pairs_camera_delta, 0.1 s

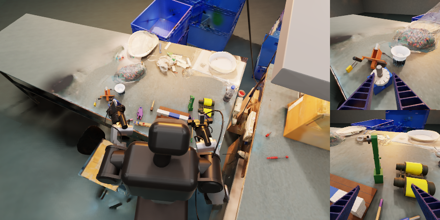R 230 30 1259, -7 -69 72, 100 -7 3, 103. L -363 -53 1270, -36 -66 66, 93 -32 19, 37. Camera 1221, 1 -49 -87

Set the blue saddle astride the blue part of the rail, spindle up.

L: position x=-7 y=+0 z=-3 rotation rx=+0.6 ry=-0.5 rz=-1.6 grip=-1
